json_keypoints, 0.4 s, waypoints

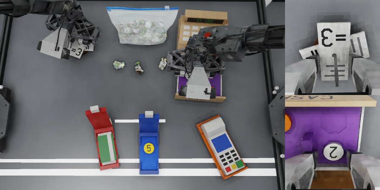R 137 -151 37, 0 0 -100, 7 100 0, 37. L 250 189 26, 0 1 -100, 34 94 1, 39. Camera -158 -16 826, 28 1 -96, 0 -100 -1
{"right": {"points": [137.2, -150.8, 157.5, 135.3, -179.2, 37.4, 139.1, -122.2, 37.5]}, "left": {"points": [249.5, 187.4, 146.1, 259.7, 216.3, 26.4, 239.7, 161.0, 25.8]}}

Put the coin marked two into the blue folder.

{"right": {"points": [138.5, -149.3, 155.5, 137.4, -159.7, 35.5, 139.0, -139.8, 35.4]}, "left": {"points": [249.8, 189.5, 145.9, 261.6, 225.4, 26.1, 235.9, 155.6, 25.7]}}
